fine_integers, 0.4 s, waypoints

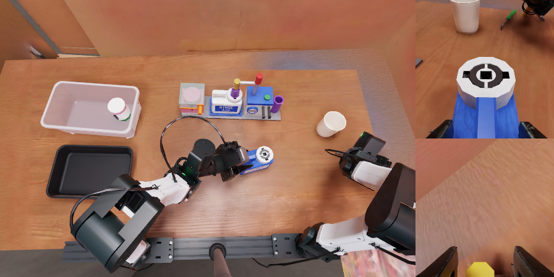R 207 -539 52, -10 -87 -49, -81 36 -46, 39. L 258 -84 105, 22 -91 -34, -97 -23 0, 45. Camera 68 36 801, 35 0 -94, -3 -100 -1
20722,-53949,5162,10073,-20981,11529,3934,25813,-8370,10474,16598,-13078,11668,4451

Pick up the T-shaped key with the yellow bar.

21297,-53872,5079,10286,-21123,11582,3892,25841,-8389,10456,16586,-13051,11700,4438
